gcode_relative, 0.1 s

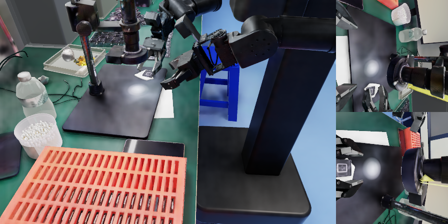R 333 73 53, 26 82 -50, 95 -30 0, 54. L 259 219 114, 81 -14 -57, -17 -99 0, 107. Camera 206 875 545, 5 -75 -66, -100 -5 -1

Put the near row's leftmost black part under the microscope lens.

T1 G91 G1 X-0.5 Y-2.8 Z-0.6 A-0.1 B-0.1 C0.0 S55.8
